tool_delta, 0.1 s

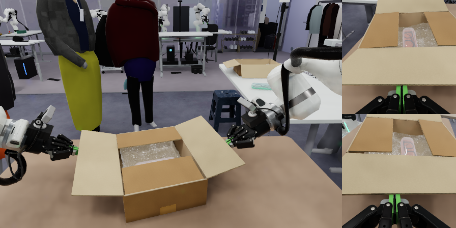R 184 439 686, -85 46 -24, -27 0 96, 1. L -308 432 646, 85 46 24, 27 0 -96, 0. Camera 554, 0 41 91, 100 1 0

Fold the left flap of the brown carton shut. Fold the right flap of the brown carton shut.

R527499497500498500499 L530500499500498500499
